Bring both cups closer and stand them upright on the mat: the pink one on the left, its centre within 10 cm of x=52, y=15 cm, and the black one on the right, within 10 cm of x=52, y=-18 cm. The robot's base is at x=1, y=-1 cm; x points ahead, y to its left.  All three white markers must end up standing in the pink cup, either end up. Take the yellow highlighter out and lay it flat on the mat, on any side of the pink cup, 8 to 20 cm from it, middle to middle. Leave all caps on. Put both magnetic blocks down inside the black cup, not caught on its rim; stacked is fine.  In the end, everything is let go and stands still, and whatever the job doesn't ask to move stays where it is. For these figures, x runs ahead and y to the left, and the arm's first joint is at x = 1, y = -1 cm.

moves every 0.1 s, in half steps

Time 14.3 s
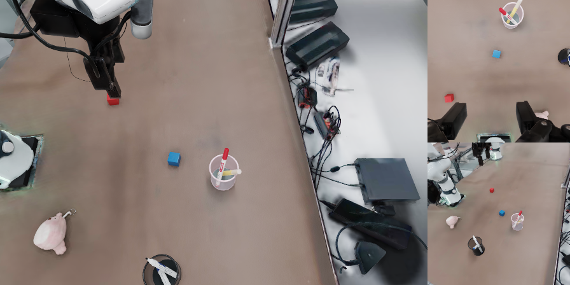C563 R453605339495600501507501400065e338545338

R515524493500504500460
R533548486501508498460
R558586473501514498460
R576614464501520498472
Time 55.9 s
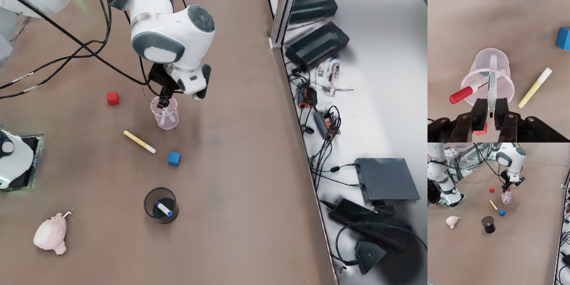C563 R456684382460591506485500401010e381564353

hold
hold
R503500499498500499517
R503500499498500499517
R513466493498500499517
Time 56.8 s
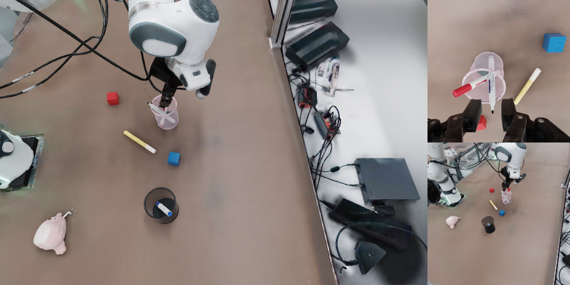C563 R461674375463593507481500402027e379562350

R534474329493532496507
R522500314493534496507
R512516311493534496500
R508524315494534494500
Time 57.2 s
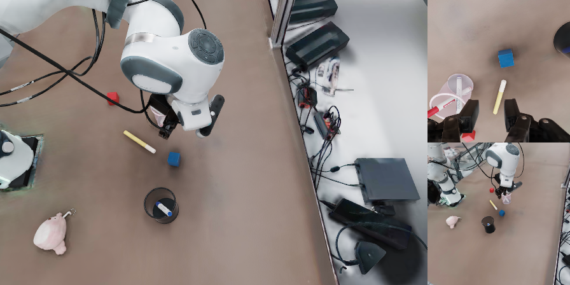C563 R466672346468594511463498407034e378560342

R507524321494532494500
R506522323496532495500
R509520325497534494500
R514522325498534495500
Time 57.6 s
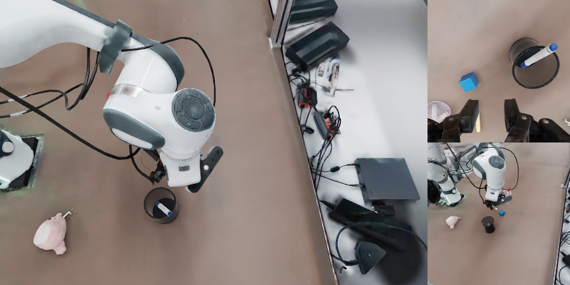C563 R466674317473595513447497415034e378560335

R520528326499534493500
R525530350501530494500
R532530367502526496500
R535524419501516498500
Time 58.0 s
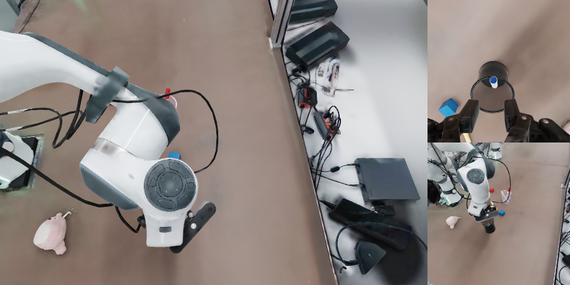C563 R466677293479596517434498425034e379562328

R535518462503508499500
R531514494
R527508505
R524506506
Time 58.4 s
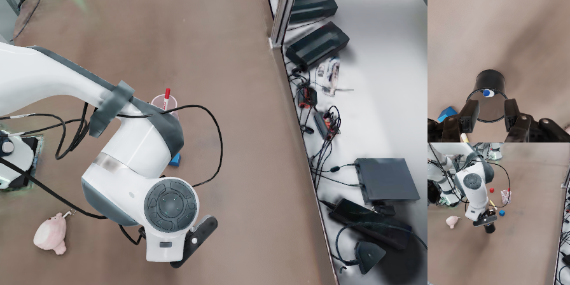C563 R467678290480596517432499427034e381564326

R521504507
R516506504
R511506501
R505504496
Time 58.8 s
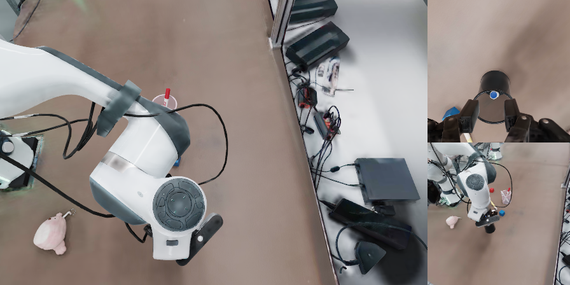C563 R470679291479596518432500427034e384566326

R500502496
R497498496
R496496498
R496496500
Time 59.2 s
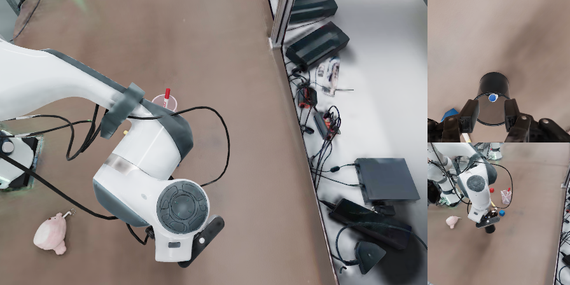C563 R470679290479596518432499427034e385567326

R496496503
R496496503
R497496505
R495496504
R496496503
R496496503
R496496503
R496496503
R496498503
R496500503
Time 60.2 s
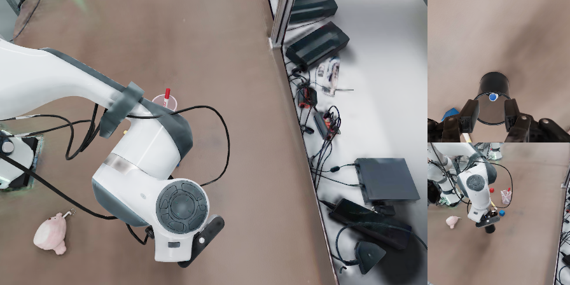C563 R470679290479596518432499427034e384567326

R496500503
R496502503
R496502503
hold
hold
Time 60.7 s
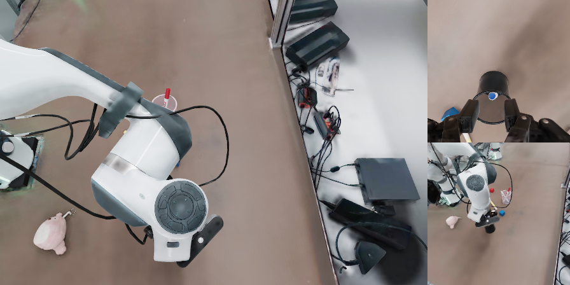C563 R470679290479596519432499427034e384566326

hold
hold
hold
R502528505
R500554509
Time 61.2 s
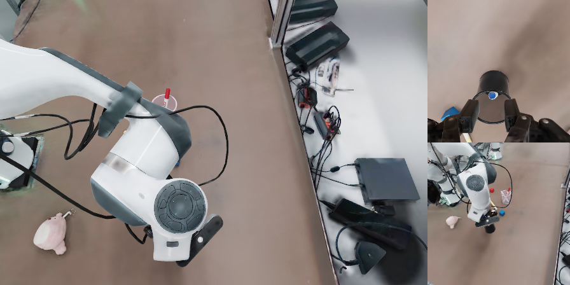C563 R469680291479596519432499427034e384566327

R496564511
R492562510
R495550504
R498536499
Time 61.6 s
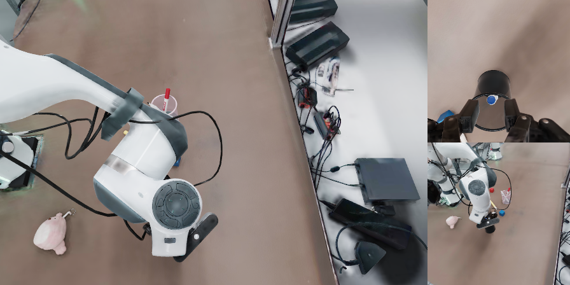C563 R467686293479596519432499427034e384566327

R505524496
R507518495
R510514494
R510512494
R510512494
R510512494
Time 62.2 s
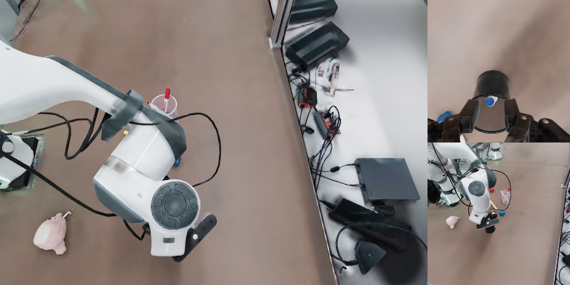C563 R467688293479596519432499427034e384566327

R510512494
R507512495
R507508495
R506504497
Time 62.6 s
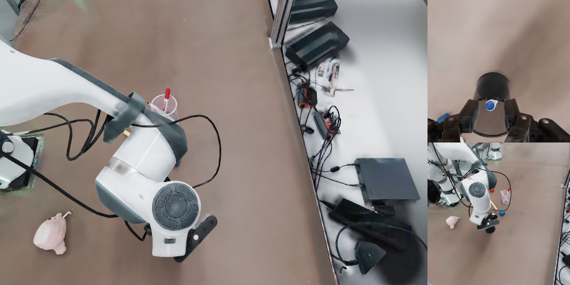C563 R467689293479596519432499427034e385567327

R506500497497500501467
R506496497498500499467
R506496497500500500467
R502496496499500502479
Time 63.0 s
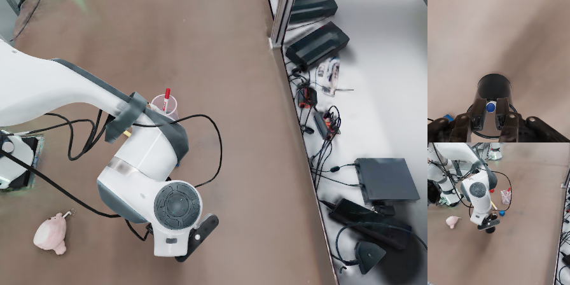C563 R468689293480596518432500427012e385567327

R499498497499500502488
R496500498499500502488
R505470487499502502488
R515440476
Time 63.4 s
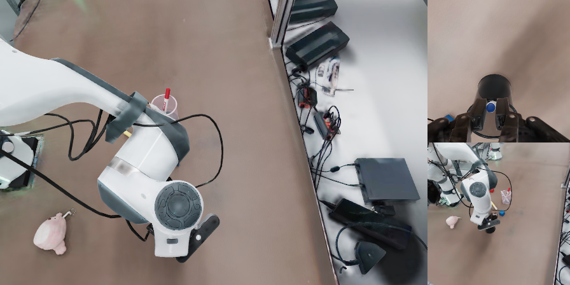C563 R469688292480596518432500427012e385568327

R533406461
R546386450
R552378446
R557382442
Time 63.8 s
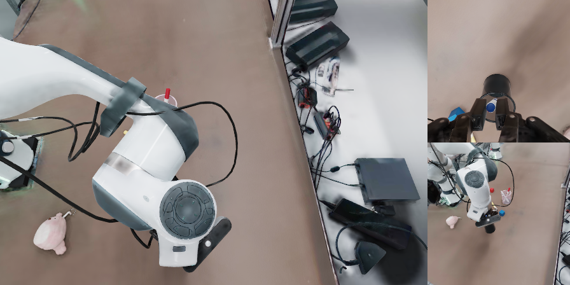C563 R475671287481596519432501426012e386568326

R543400480493504501490
R533418518489508499490
R510444581483514498490
R486458629478518495490
